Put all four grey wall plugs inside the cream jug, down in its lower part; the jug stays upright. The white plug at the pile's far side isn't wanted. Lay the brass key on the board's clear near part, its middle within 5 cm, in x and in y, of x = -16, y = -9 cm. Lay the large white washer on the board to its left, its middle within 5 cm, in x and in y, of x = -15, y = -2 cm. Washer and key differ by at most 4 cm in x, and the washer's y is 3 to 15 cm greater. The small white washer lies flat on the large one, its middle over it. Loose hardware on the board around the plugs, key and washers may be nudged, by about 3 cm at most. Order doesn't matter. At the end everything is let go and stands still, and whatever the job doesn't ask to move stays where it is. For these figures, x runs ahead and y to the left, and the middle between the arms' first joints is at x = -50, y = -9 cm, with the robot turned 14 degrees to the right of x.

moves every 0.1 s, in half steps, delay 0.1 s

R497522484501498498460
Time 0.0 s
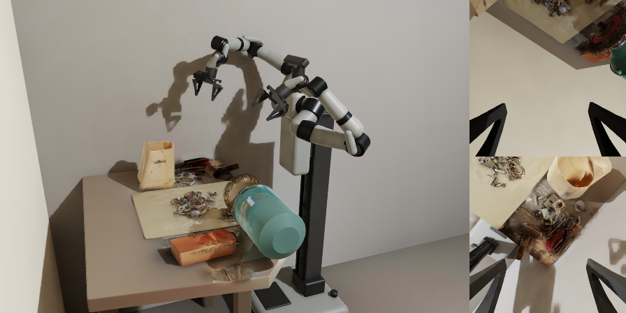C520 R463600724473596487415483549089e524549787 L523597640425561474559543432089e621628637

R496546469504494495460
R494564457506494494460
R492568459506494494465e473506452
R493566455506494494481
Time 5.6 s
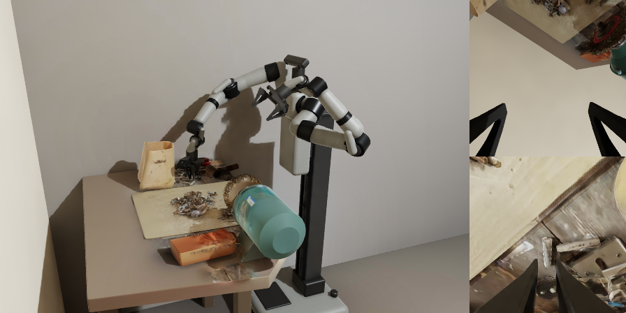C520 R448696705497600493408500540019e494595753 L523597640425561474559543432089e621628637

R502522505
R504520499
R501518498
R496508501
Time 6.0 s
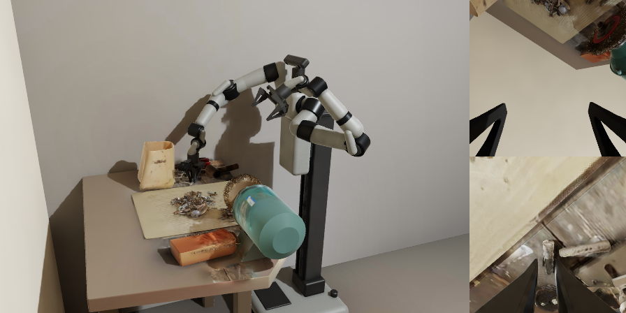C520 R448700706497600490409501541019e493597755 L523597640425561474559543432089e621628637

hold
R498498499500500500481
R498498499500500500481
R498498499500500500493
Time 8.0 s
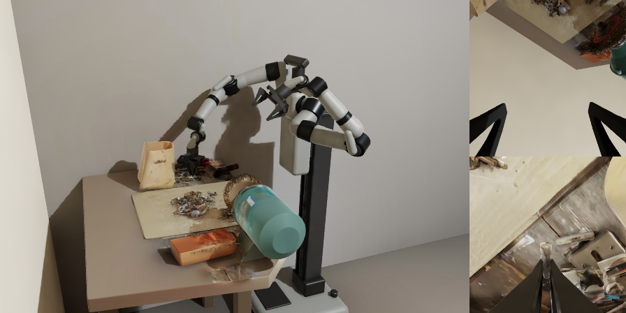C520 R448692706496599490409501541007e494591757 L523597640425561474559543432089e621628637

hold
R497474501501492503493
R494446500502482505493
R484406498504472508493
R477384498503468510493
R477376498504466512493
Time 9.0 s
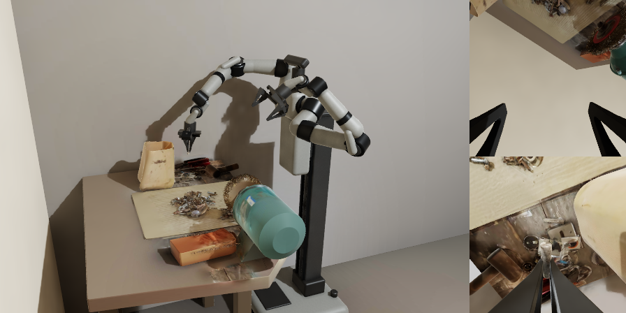C520 R445661706492599493400493506007e502569760 L523597640425561474559543432089e621628637

R457426489500462511493
R444450490500462511493
R434464493500464511493
R429478489500464511493
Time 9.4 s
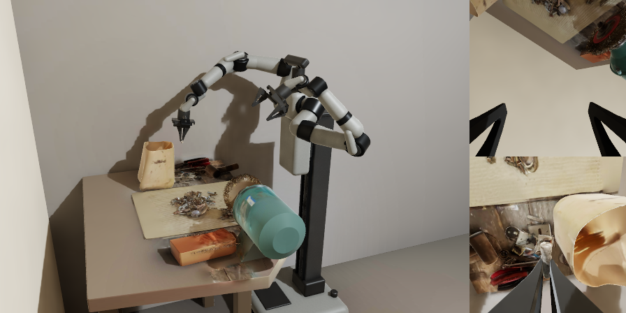C520 R435646704487599490404485477007e506563760 L523597640425561474559543432089e621628637

R434490482501462509493
R434500476499462508493
R432500475497462508493
R451532478499474504493
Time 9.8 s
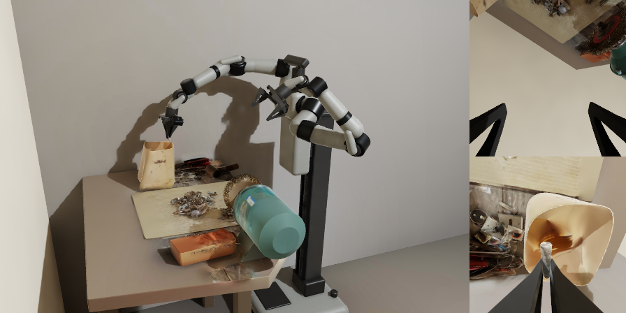C520 R420643703482597486415478453007e502569757 L523597640425561474559543432089e621628637

R469560480499486502493
R485564476500488500493
R489560472497492501493
R485560477
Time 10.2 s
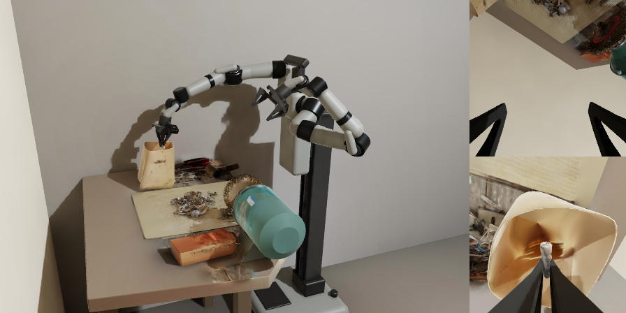C520 R414654700483597484420477445007e498579751 L523597640425561474559543432089e621628637

R489556483
R495554483
R492546480
R495526485
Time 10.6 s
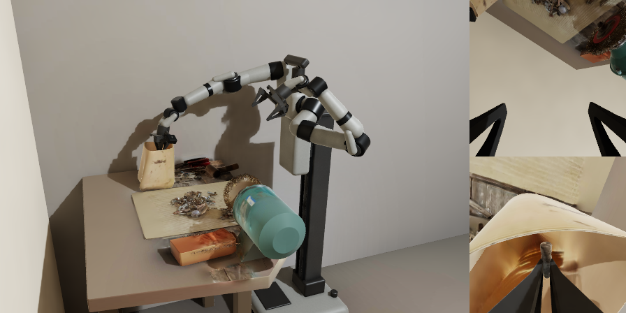C520 R411664698482597484420476445007e497586746 L523597640425561474559543432089e621628637

R502512488
R499498491500498500514
R499496491499498502514
R501496492498498499512
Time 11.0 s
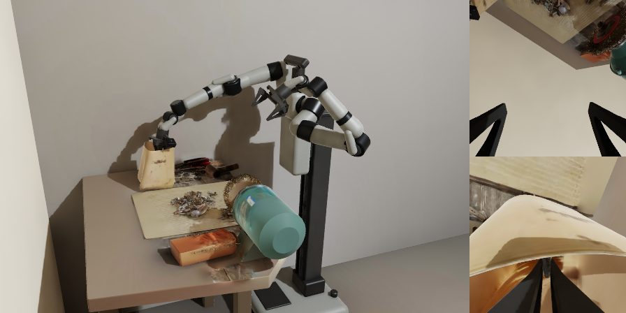C520 R411667697482597484420476445013e497589743 L523597640425561474559543432089e621628637

R502498494
hold
hold
hold
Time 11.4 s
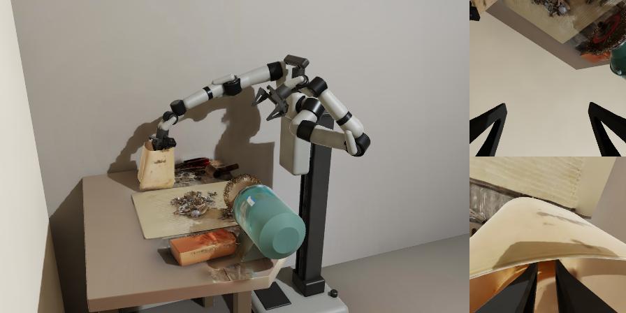C520 R411667696482597483421476444019e497589743 L523597640425561474559543432089e621628637

R506470506
R510442512
R510402520
R505380532502504505500
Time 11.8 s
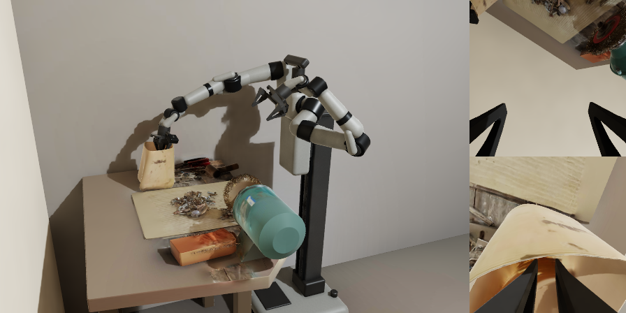C520 R414661695485597482422477443019e497584746 L523597640425561474559543432089e621628637

R507398528
R506422519
R505466515
R503492510
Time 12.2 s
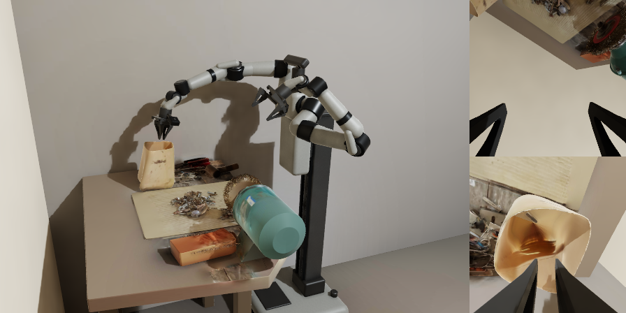C520 R415643699482597482422475443019e500573752 L523597640425561474559543432089e621628637

R502502507
R501502504
R501502504
R501502504
R501502504
hold
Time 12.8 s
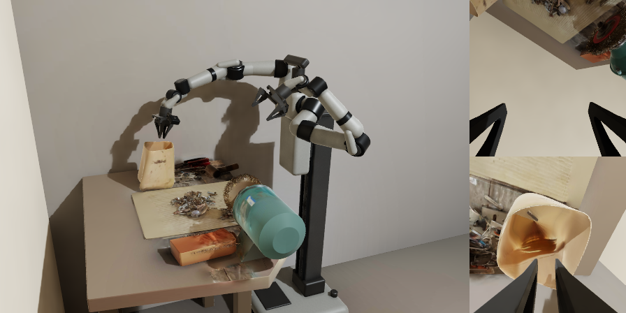C520 R415642700482597483421475443019e501572753 L523597640425561474559543432089e621628637

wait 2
R520504503506492500500
R540506506510484502500
R557502506515474505500
R561496507516470508500
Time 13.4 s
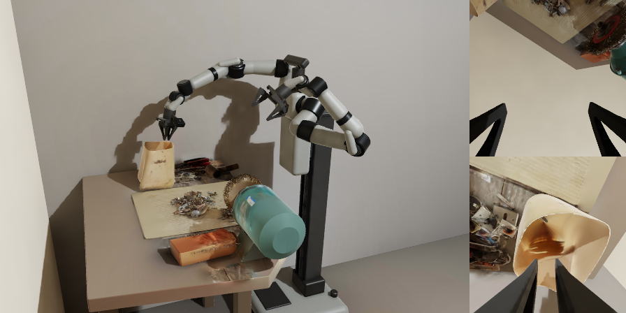C520 R422645701484598488426480436019e502570755 L523597640425561474559543432089e621628637

R539492504511480506500
R537502503512478509500
R549516507517472512500
R540516500512478509500
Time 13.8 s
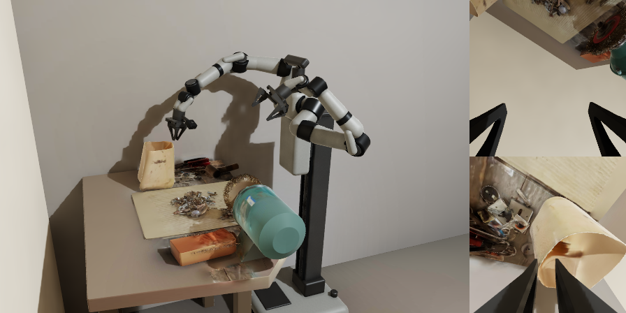C520 R432647704482598496437485424019e506564759 L523597640425561474559543432089e621628637

R525522494508480507500
R524538498512476513500
R530546500512476509500
R523554489510478508500
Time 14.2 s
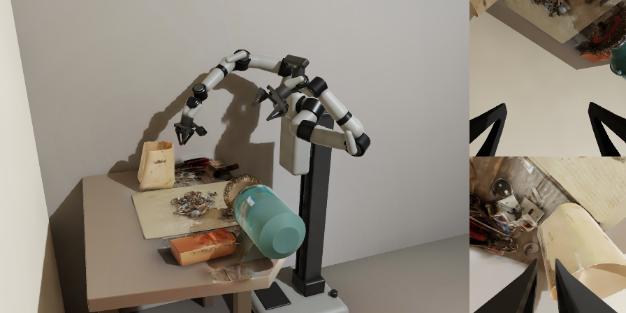C520 R439654706477597503450490414019e508562759 L523597640425561474559543432089e621628637

R510560491509480510500
R515574495512478509500
R516556491507484505500
R510550489504486506500
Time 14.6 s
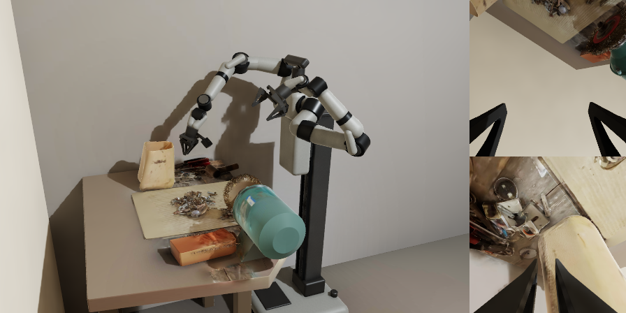C520 R442666706471596507461495408019e506565755 L523597640425561474559543432089e621628637

R505558491505484510500
R511578493507480509500e476544489
R514558490505484504500e479536499
R509550488501490503500
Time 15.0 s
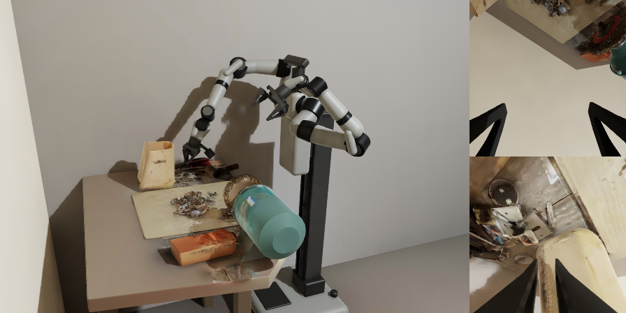C520 R443678707465593510471499404019e503570753 L523597640425561474559543432089e621628637

R497544486500490506500
R498550487502488505500
R498544493503492503500
R494528494501494504500e487528506
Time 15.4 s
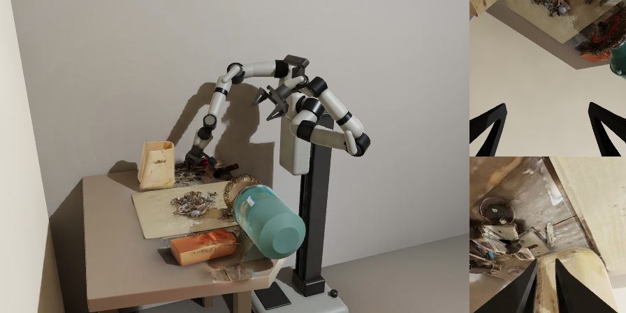C520 R444687706463592510476501403019e501577751 L523597640425561474559543432089e621628637

R490520492499496504500e488526510
R491518495
R492516497
R487510495
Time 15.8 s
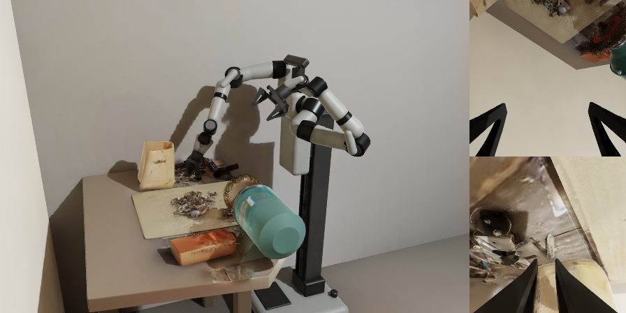C520 R444692706462592509478501402019e499581752 L523597640425561474559543432089e621628637

R489510494
R493512489
R494512487e494518506
R494504487e495514509
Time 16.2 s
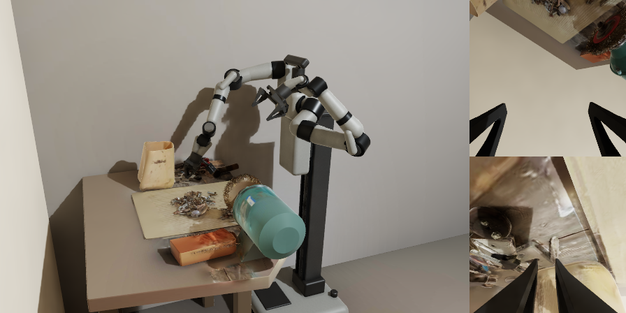C520 R442695707461592510478501402019e498584752 L523597640425561474559543432089e621628637

R496500492
R495498502
R497498497
R498498495
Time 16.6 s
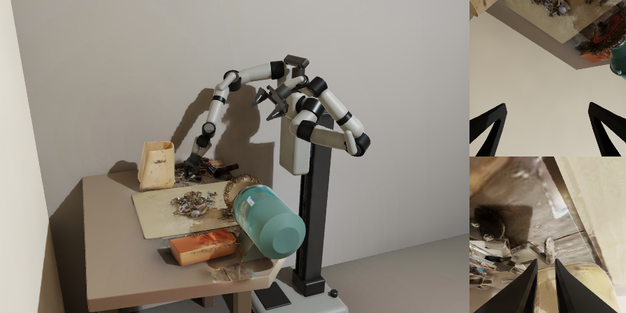C520 R441695706461592509478501402019e497585753 L523597640425561474559543432089e621628637

R498498495
R499500496
hold
hold
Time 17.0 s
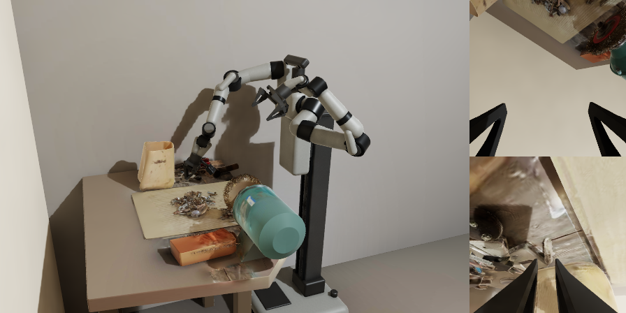C520 R442695706461592509479500402019e497586753 L523597640425561474559543432089e621628637

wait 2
R494510500500496500500
R487522500499494502500
R487526502
R497524497
R497520497
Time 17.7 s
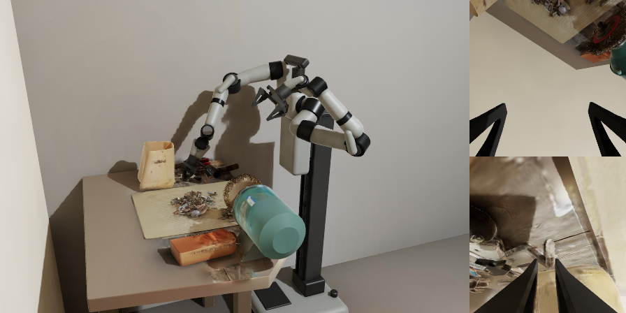C520 R439698707459591509479500402019e497588752 L523597640425561474559543432089e621628637

R494516500
R496510499
R502504494
R500500494498498499481
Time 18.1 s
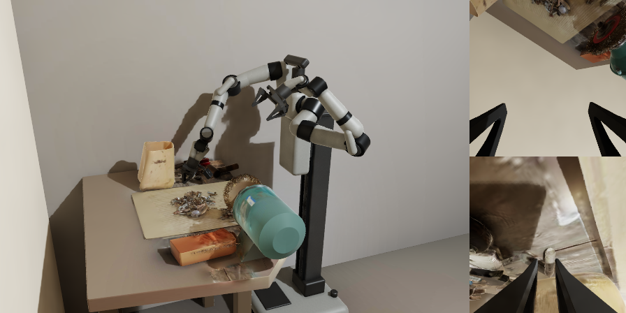C520 R438701707460591509479501402019e496591752 L523597640425561474559543432089e621628637

R499500496498498499481
R499500496498498499492
R499500496500498500492
R499500497500498500492
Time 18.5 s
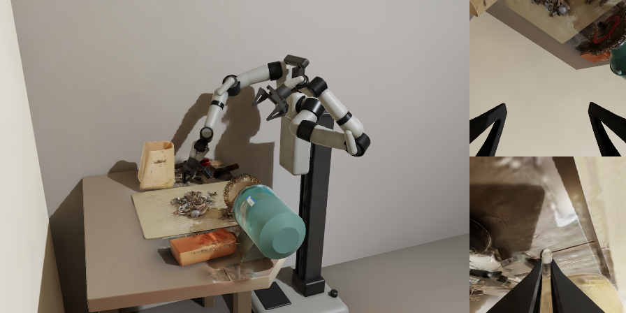C520 R438701707460591508480500402009e496590752 L523597640425561474559543432089e621628637

R507486498
R513472498
R518458496
R516452502
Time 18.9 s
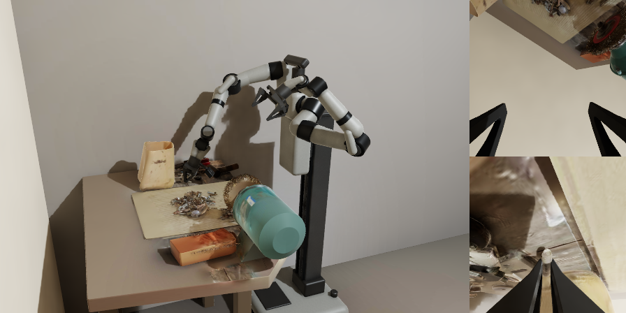C520 R441698704460592506483499402009e497588752 L523597640425561474559543432089e621628637

R505466508
R498486510
R498498512
R500502511
